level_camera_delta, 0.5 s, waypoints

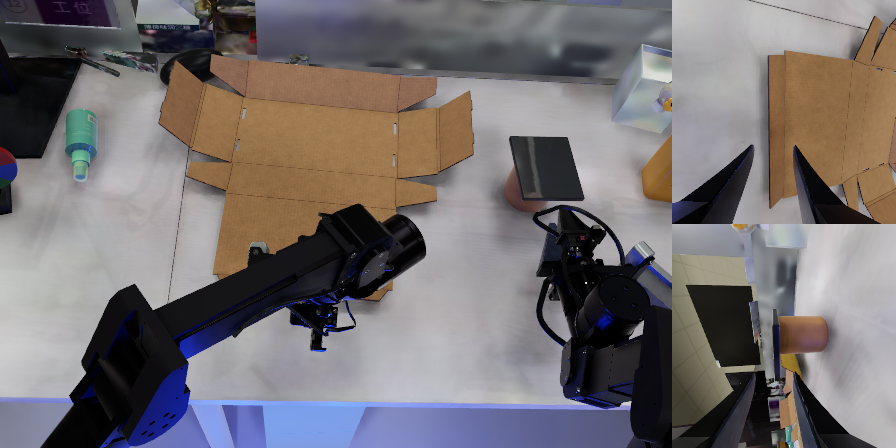R 374 757 467, -4 9 100, 1 100 -9, 40. L 15 793 371, -29 89 34, 6 -33 94, 43. Camera 857, 6 86 51, 100 -7 0

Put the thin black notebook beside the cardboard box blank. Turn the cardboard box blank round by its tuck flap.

R502501520503502500499 L500518503500499503501
